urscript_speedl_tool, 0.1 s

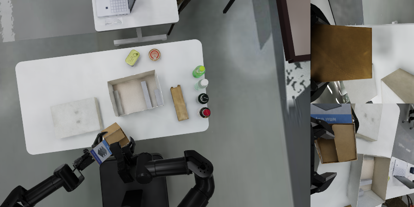R -159 1155 -132, -17 78 60, 93 -7 35, 83. L -220 1220 -126, 70 43 56, -48 -30 83, 104. Camera 1366, 1 100 6, 100 -1 0

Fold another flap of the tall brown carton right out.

speedl(in_tool([0.139, -0.018, -0.052, 0.01, 0.02, -0.03]), a=5) # right
rq_move(93) # right
speedl(in_tool([0.000, 0.000, 0.000, 0.00, 0.00, 0.00]), a=5) # left
rq_move(104) # left
